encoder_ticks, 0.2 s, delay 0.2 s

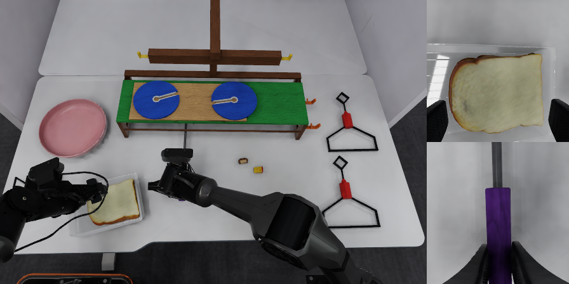R joints 61 130 -97 -16 55 69, 276 77 39, 24 1 -97, -2 -100 -1, 18. L joints 18 67 -31 -27 43 16, 230 301 130, 37 -20 -90, 24 -92 31, 80. Camera 13 6 849, 45 -2 -89, -1 -100 2
2740,3528,947,1869,2679,2838,18,2252,2807,1697,1738,2537,2227,80

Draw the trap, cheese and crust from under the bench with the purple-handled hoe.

2676,3587,828,1872,2717,2759,0,2252,2807,1697,1738,2537,2227,80
